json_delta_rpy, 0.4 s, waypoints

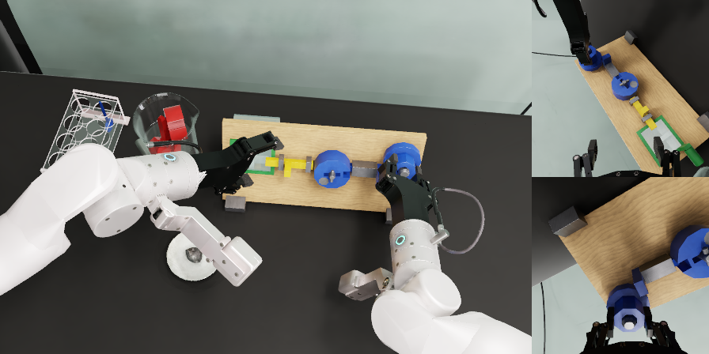R 651 -173 135, 90 3 -43, 16 90 41, 34. L 606 35 197, 52 -59 -62, -38 49 -78, 71. Camera 192 -28 1007, 44 6 -90, 13 -99 0

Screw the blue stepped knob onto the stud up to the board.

{"right": {"position": {"x": 0.3, "y": -0.5, "z": -1.7}, "rotation": {"roll": 34.8, "pitch": 6.0, "yaw": -15.4}, "grip": 0.45}, "left": {"position": {"x": 0.0, "y": 0.0, "z": -0.1}, "rotation": {"roll": 0.0, "pitch": 0.0, "yaw": 0.1}, "grip": 1.00}}
